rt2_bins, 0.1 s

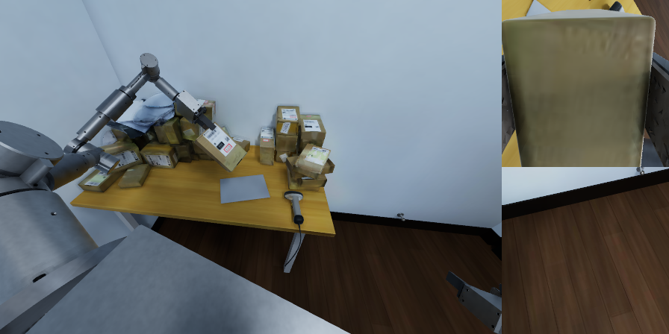R 440 -453 119, 78 -2 -62, -2 -100 1, 78. L 620 457 291, 10 -74 -66, -45 -63 64, 48. Base. Head 24 40. Camera 76 22 645, 69 31 -65, 41 -91 0

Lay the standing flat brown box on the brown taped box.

0 128 128 128 128 128 128 0 132 110 127 107 133 144 239 128 128 128 128 128
